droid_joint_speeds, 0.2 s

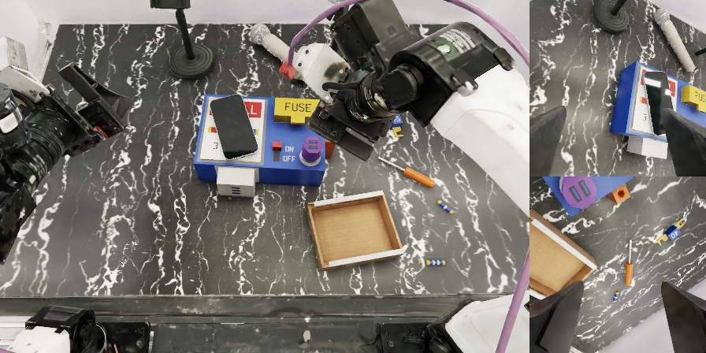R joints 32 92 94 -66 7 -31, 317 -154 229, 43 11 -90, 81 -49 33, 75. L joints -7 54 48 -17 -2 -30, 324 254 252, 92 -8 -38, 11 -88 46, 91. Camera -2 1 717, 42 0 -91, 0 -100 0

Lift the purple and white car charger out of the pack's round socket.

[0.28, 0.58, 0.70, -0.54, 0.04, -0.91, 0.19, 0.00, 0.00, 0.00, 0.00, 0.00, 0.00, 0.00]
